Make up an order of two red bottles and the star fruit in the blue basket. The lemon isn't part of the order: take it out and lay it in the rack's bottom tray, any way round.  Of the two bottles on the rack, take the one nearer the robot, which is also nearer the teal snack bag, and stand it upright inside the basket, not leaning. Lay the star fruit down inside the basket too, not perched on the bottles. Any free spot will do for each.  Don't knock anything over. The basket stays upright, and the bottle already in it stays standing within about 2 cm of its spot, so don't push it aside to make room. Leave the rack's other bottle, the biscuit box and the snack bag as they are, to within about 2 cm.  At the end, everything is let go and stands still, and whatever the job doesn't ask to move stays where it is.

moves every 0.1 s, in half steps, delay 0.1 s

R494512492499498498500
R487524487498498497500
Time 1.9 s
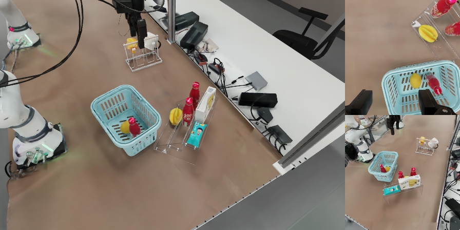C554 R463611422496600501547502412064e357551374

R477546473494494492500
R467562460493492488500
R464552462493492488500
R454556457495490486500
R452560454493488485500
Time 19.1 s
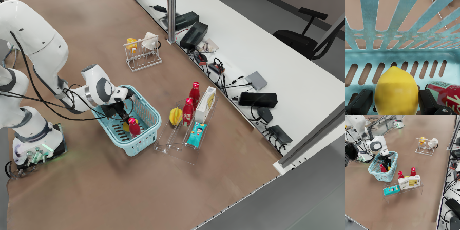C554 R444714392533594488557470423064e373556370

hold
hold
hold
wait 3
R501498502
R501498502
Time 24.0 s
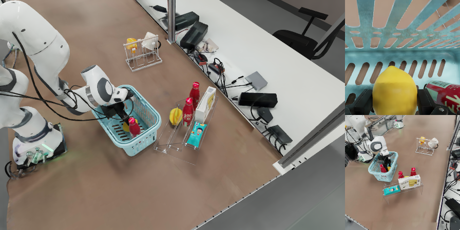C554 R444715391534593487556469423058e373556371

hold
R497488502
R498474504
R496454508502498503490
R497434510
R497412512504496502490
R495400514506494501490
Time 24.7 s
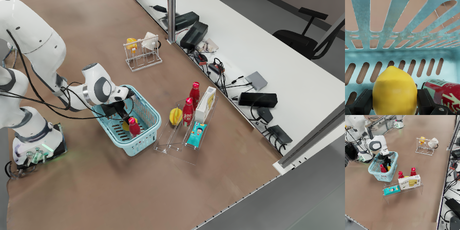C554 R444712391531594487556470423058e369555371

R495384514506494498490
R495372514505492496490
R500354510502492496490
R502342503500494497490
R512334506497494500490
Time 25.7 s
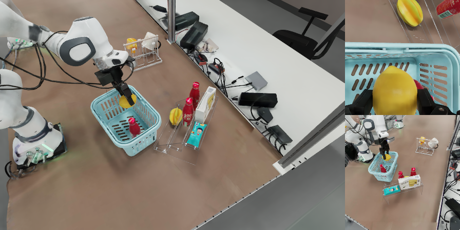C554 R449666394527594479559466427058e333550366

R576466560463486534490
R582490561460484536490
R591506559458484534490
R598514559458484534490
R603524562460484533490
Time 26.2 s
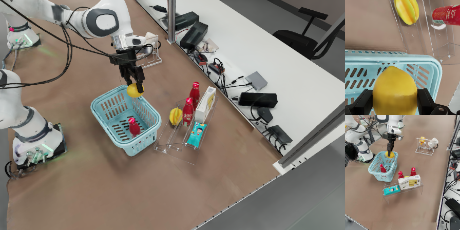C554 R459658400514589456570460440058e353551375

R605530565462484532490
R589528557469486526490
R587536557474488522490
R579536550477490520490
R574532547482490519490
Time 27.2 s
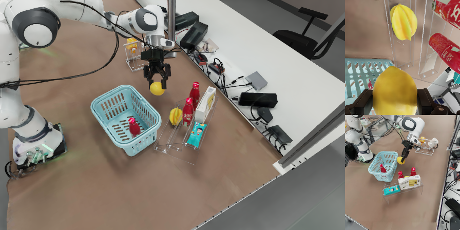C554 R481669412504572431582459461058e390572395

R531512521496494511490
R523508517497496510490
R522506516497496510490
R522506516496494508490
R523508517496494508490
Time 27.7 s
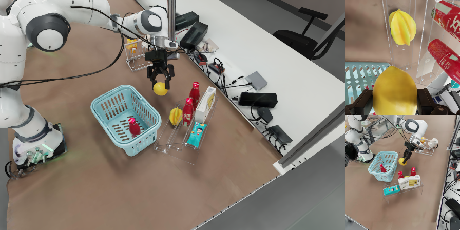C554 R485672414503571429583459462058e394577398

R519508515496494508490
R515504513498496507490
R513502510500496507490
R510498510500496507490
R509496508500496507490
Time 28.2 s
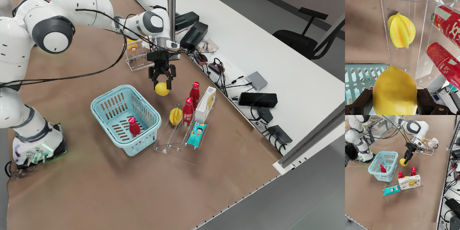C554 R486673415503570428584459464058e396579400

R506496508500496507490
R506498508500496507490
R506500508500496507490
R506500508500496507490
R506500508500496507490
R506498508500496507490
R506498508500496507490
R503500508
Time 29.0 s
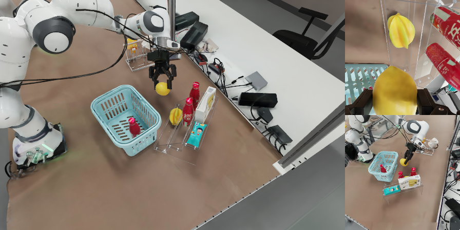C554 R487673415503570428584460464058e396580400

R502500506
R502500506
R502500506
R502500506
R502500506
R502500506
R499502506
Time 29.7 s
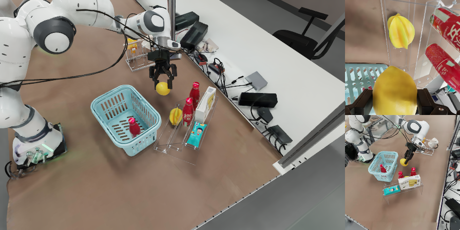C554 R487672415503569428585460465058e396580400

R498502504
R498502504
R497502502
R497502502
R494502502
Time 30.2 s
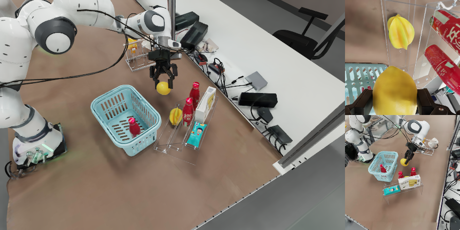C554 R488672416503569428586461466058e397581401

R494502502
R494512492
R495524481
R495544461502498503490
R496562442504496505490
R497558450505496504490
R498562441505494504490
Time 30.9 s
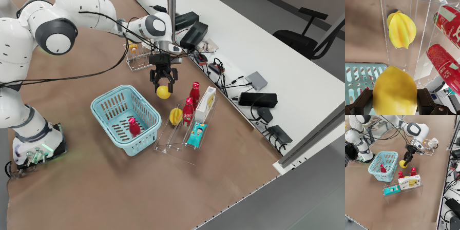C554 R488677411501568427586462466058e397581400

R498564438505492504490
R499558443505492504490
R499562436504490502490
R499566433506490501490
R498560438506490501490
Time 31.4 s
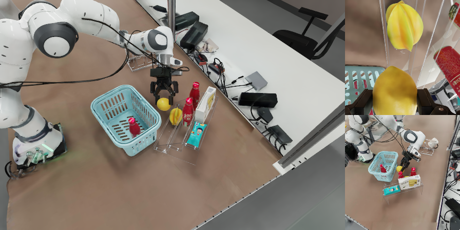C554 R488687400500568427588465467058e399581397

R497564437507492502490
R497566437506492501490
R499564443506492501490
R500564447506492501490
R500548467507494500490
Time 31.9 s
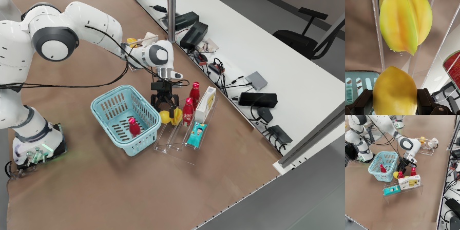C554 R489698389500568427589467469058e401582393

R501542474506494498490
R500538477506496498490
R498530484506496498490
R498532484508496497490
R499532483508496497490
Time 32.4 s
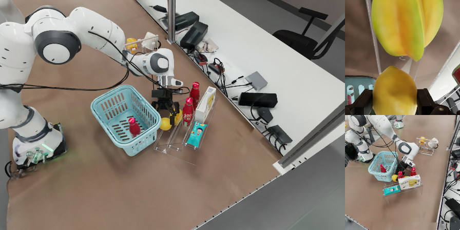C554 R489704383500568427590468470058e403584392

R499530483508496497490
R498530484506498495490
R497528487505498496490
R497528490506498495490
R497528490506498495490
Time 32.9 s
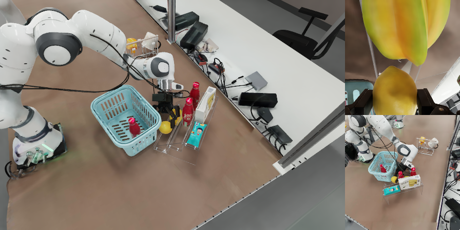C554 R490707380500568427590468471058e404585391

R497526492506498495490
R495524494508498497490
R493520498508498497490
R493520498508500497490
R493520498508500497490
R493520498508500497490
R493520498508500497490
R493520498508500497490
R493520498508498497490
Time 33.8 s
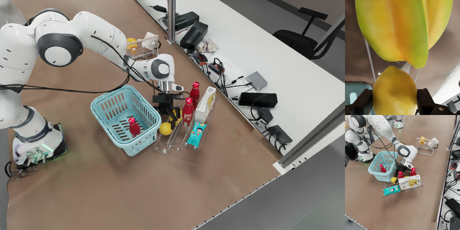C554 R491708379501568427590468471058e405585391

R493518498506498498490
R493518498
R492518499
R492518499
R492518499
R490518497504500499514
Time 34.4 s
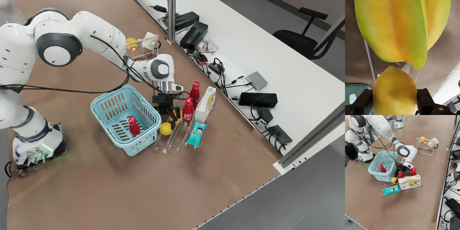C554 R491708379502568427590467471058e404585391

R490518497504500499506
R490518497504500499506
R493514498
R493512500
R491512502
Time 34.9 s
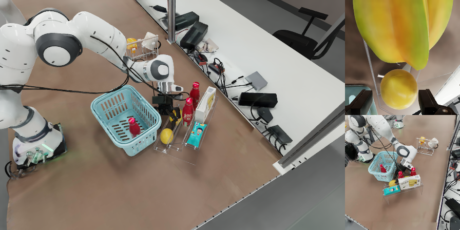C554 R491709379502569427590467471064e405585391

R491512502
R491512502
R491512502
R491512502
R491512502
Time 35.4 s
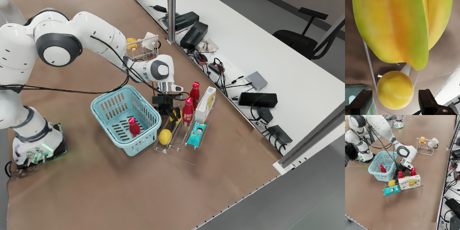C554 R491709379502569427590467471064e404585391

R491500512
R490490520
R487466543
R484442565
R483416586506496498500
R481396597508492494500
R481400597513486487500
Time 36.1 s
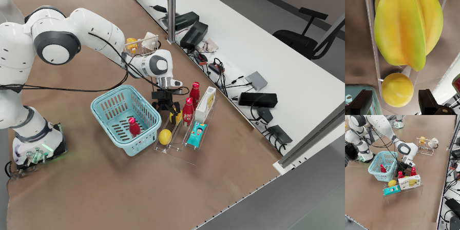C554 R491705387505571430590466472064e402582391

R477414588516480485500
R474442558513484487500
R475458547516480485500
R482470539518478481500
R484474532517480482500
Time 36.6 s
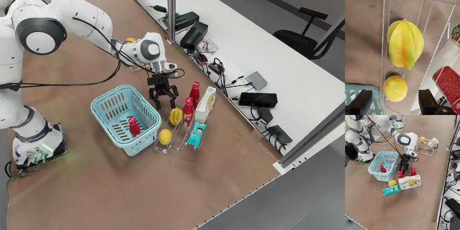C554 R491694402519576438590461479064e394574391

R483474528517480482500
R487474525515482483500
R489474521515484483500
R489476516513488487500
R488478514511488489500
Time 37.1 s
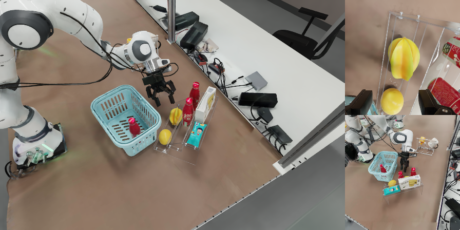C554 R491693408533580450588455486064e389568388

R491478514511488489500
R494478515511490489500
R493478513511490489500
R493478510510492490500
R494478505507496492500
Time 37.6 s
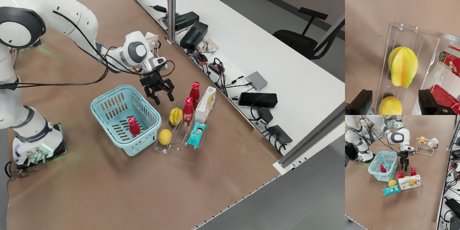C554 R491693411540581458587451489064e386565386

R494478499504498495500
R496478498
R497480500
R499480498
R499480498
R499480498
R499480498
R499480498
R498482497
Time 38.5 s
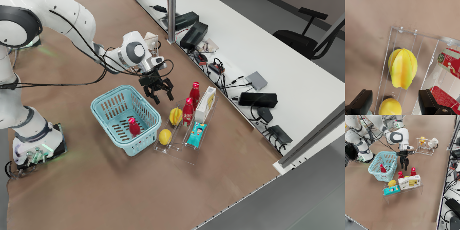C554 R490692412542582460586450489064e384564385

R496488498
R496494498
hold
hold
hold
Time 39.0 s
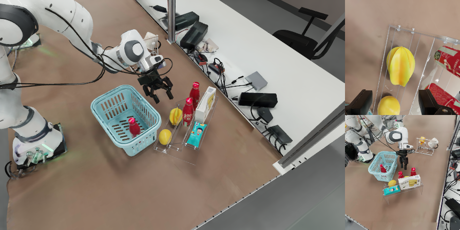C554 R490690412543581460586449489064e383563385

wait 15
R509512496
R514522489
R527544479499498498500
R538564474
R533560480
R537562482
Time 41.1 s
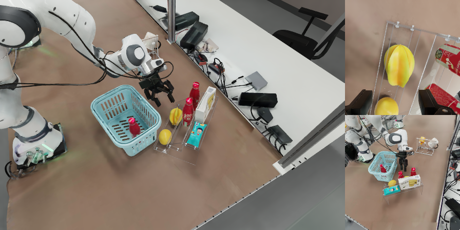C554 R492694408545580460585448490064e385564385

R540554487
R541550488
R537540492
R532538493
R531534494
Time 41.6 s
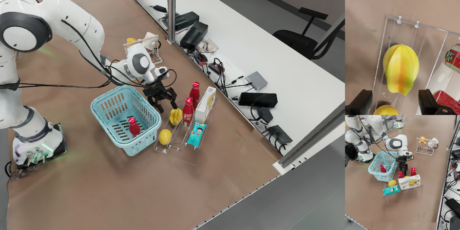C554 R496702405544580460585448491064e390569386

R529530495
R528528494
R525524496
R525524496
R525526496
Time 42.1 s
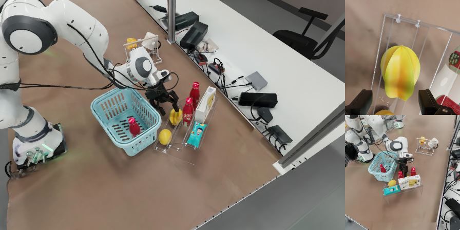C554 R498705403544580460585448491064e393571387

R524526495
R522524496
R519520498
R518514501
R517512502
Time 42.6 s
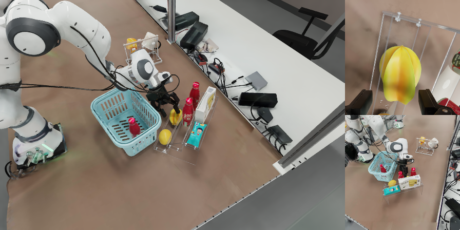C554 R499708402544580460585448491064e395572387

R514510502
R514510502
R514512502
R514512502
R514512502
R514512502
R514512502
R511510501
R508508501
R504504502
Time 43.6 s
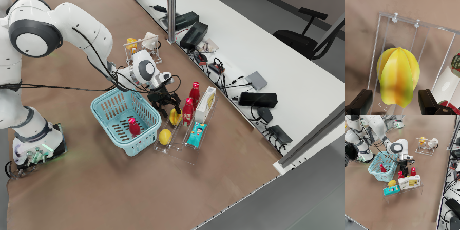C554 R501709402544580460585448490064e396573387

R501502504
R499500506
R498498504
hold
hold
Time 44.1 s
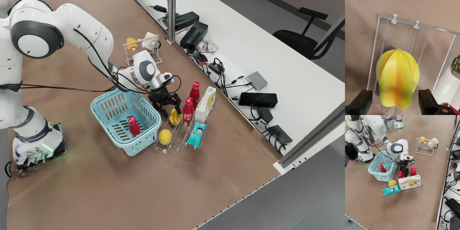C554 R501709402544580460585448490064e397574387

hold
R498500501500498500460
R498500501500498500460
R499500498500498500460
R497500500500500500460
R496504495498500501460
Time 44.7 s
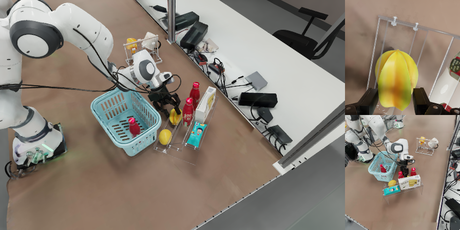C554 R501708403545580461585448491048e396574386

R498504494498500501460
R498504494498500501460
R498504494
R498504494
R498504494
R498504494
R498504494
R494490495
R490478497
R483452501
R476426505
R468392514
R459366522
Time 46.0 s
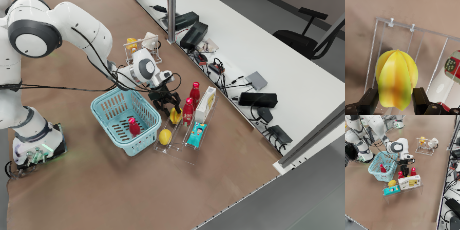C554 R502705404546580462585448491048e395572386

R451346528498504504490
R445336530
R430336524500510507490
R418340518503516508490
R397356503507526512490
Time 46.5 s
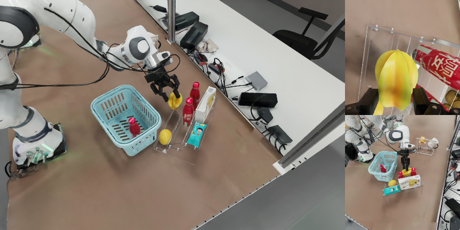C554 R499680410545581461584447488048e383563383

R381368493510534513490
R374398481514538515490
R372420475515540513490
R395448478513532513490
R395462475514532512490
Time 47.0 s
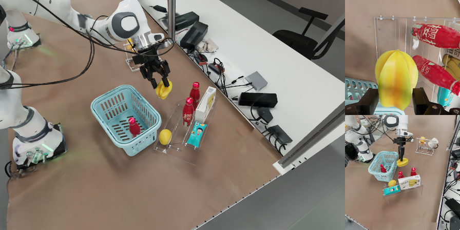C554 R485660409532586459582453466048e368555380

R389470474516534511490
R399476477514532509490
R394476470515532506490
R387478468515532506490
R379480464516532505490
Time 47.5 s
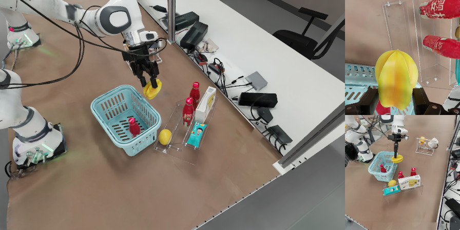C554 R471656404520590461576460449048e359552376

R374486463515530503490
R370490461515528503490
R367496461515528503490
R395496472512520503490
R399500474510518503490
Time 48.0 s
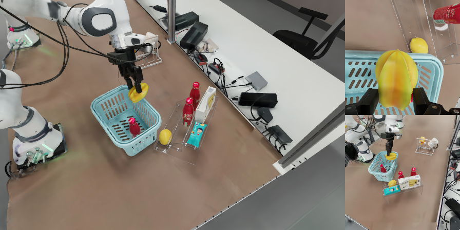C554 R455656398513593465567466434048e346550372

R402504477510516503490
R403508479510514503490
R417504483508512501490
R425502487508510501490
R433502491508508501490
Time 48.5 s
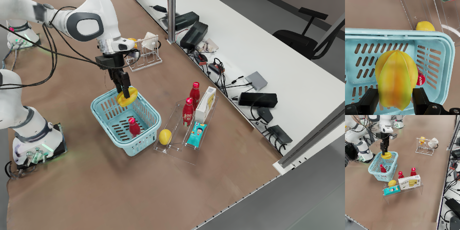C554 R444657393510594466563468429048e335550368

R438502495508508501490
R442504497508508501490
R447502500508506501490
R454502502508506501490
R458500504508506501490
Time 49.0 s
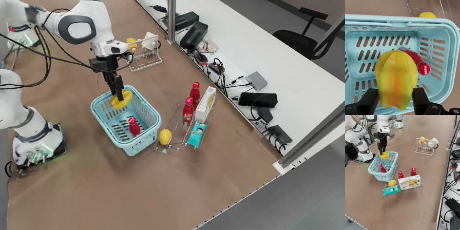C554 R438658391509594466561468427048e330551366

R458500504508506501490
R458502504508506501490
R459502506508504501490
R463500508508504501490
R469498512508504501490
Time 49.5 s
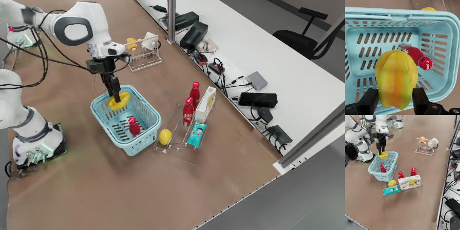C554 R435659389508594467559469426048e327551365

R471498512508502501490
R474498512508502501490
R474498512508502501490
R475498514508502501490
R475498514508502501490
R475500514508502501490
R475500514508502501490
R475500514508502501490
R477500515508502501490
R477498515508502501490
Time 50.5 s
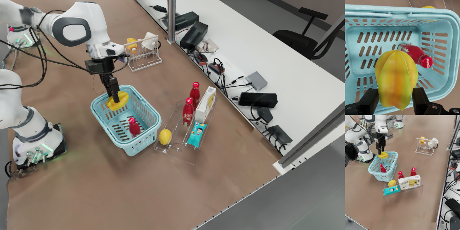C554 R434659389508594467559469425048e326551365

R480498513506502501490
R483498511
R483500508
R483500508
R483500508
R484498509
R484498509
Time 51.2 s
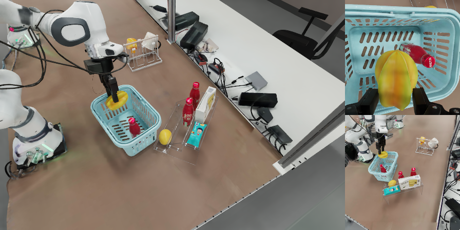C554 R433659390508595468559470425048e325551364

R486498508
R488498504
R488500504
R490498503
R491498502
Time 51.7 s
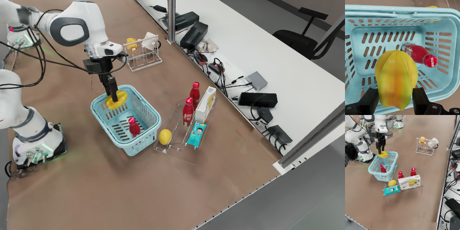C554 R432659390508595469558471424048e324552364

R492498503
R492498503
R492500503
R491500502
R493500500
R494498502
R494498502
R494498502
R494498502
R494498502
R494512502
R494526499
R496556495
R504580495
R508572497
R512582493
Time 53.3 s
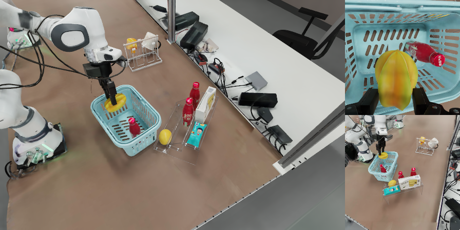C554 R430665390507595470558472423048e325551364

R518586491
R520588487
R522598483
R521602481
R522588483
